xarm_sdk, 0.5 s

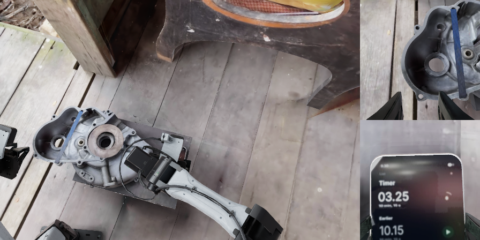R 253 4 123, 41 -8 -91, -12 -99 3, 78. L 233 419 247, 64 -14 -75, -22 -98 0, 35. Camera 62 -40 1057, 34 3 -94, 9 -100 0
right.set_servo_cartesian([253.3, 4.2, 123.5, 177.8, -24.7, -6.3])
right.set_gripper_position(677)
left.set_servo_cartesian([232.6, 419.2, 247.1, -180.0, -41.1, -12.6])
left.set_gripper_position(301)

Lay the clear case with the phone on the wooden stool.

right.set_servo_cartesian([255.3, 11.0, 101.6, 179.2, -28.7, -9.2])
right.set_gripper_position(585)
left.set_servo_cartesian([232.5, 419.2, 247.0, -179.9, -41.0, -12.6])
left.set_gripper_position(303)
